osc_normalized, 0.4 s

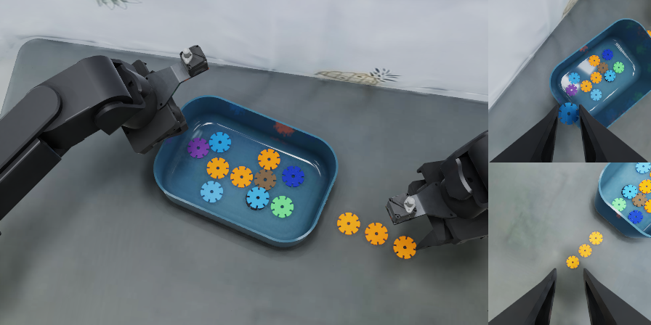R 367 -174 99, -26 34 -90, 88 46 -8, 38. L 468 158 110, 24 -39 -89, -80 -60 5, 29. Camera 100 10 1030, 33 5 -94, 15 -99 0

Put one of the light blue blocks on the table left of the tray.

[0.000, 0.000, 0.000, 0.000, 0.000, 0.000, 0.24, 0.059, 0.225, -0.097, -0.016, 0.011, -0.074, 0.51]
